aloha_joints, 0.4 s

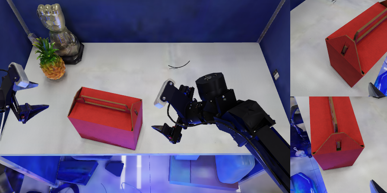R joints 28 74 80 -49 -27 -25, 284 -73 286, 35 69 -63, 89 -45 1, 88. L joints 20 98 104 -80 54 74, 376 293 277, 40 -71 -58, -87 -49 0, 88. Camera 4 -4 846, 52 -4 -85, -7 -100 0
[0.353, 1.713, 1.810, -1.401, 0.944, 1.285, 0.99, 0.482, 1.294, 1.392, -0.851, -0.465, -0.438, 0.99]

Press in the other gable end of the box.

done
